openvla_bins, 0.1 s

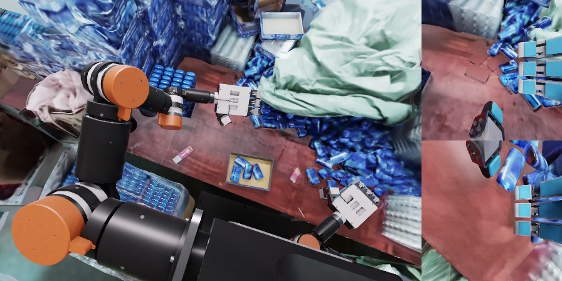R 498 216 901, 5 33 94, -100 5 3, 40, tips -99 -63 138, -103 -116 138, -76 -131 134, -50 -147 131. L 98 -126 936, -11 -19 98, 91 -42 2, 42, tips -100 63 137, -102 119 137, -75 134 135, -45 143 128. Camera 939, 0 -33 -95

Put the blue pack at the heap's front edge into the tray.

129 128 129 129 128 129 68 128 128 128 128 128 128 128 128 128 128 128 128 128 128 128 128 128 128 78 128 128 128 128 128 128 128 128 128 128 128 128
